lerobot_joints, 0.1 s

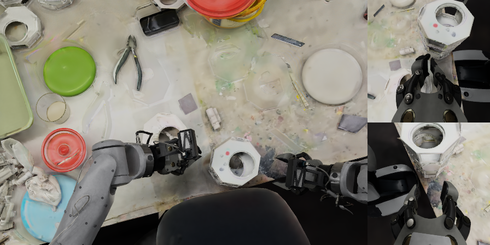R joints -52 -1 4 -113 -57 -19 -18, 233 -220 94, 26 78 -57, 95 -32 0, 59. L joints 76 -67 -58 -101 67 -55 -36, 303 -16 111, 3 -82 -57, -100 -3 0, 0. Camera 190 33 1286, 17 -3 -99, -15 -99 0
{"right_j1.pos": -52.0, "right_j2.pos": -1.1, "right_j3.pos": 3.8, "right_j4.pos": -112.9, "right_j5.pos": -57.2, "right_j6.pos": -19.5, "right_j7.pos": -17.5, "right_grip.pos": 49, "left_j1.pos": 76.5, "left_j2.pos": -67.5, "left_j3.pos": -58.0, "left_j4.pos": -101.1, "left_j5.pos": 66.9, "left_j6.pos": -55.1, "left_j7.pos": -36.0, "left_grip.pos": 0}

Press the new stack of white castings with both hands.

{"right_j1.pos": -51.9, "right_j2.pos": -1.6, "right_j3.pos": 4.0, "right_j4.pos": -113.2, "right_j5.pos": -56.8, "right_j6.pos": -19.2, "right_j7.pos": -16.6, "right_grip.pos": 16, "left_j1.pos": 76.4, "left_j2.pos": -67.7, "left_j3.pos": -57.8, "left_j4.pos": -100.8, "left_j5.pos": 67.4, "left_j6.pos": -55.0, "left_j7.pos": -35.7, "left_grip.pos": 0}
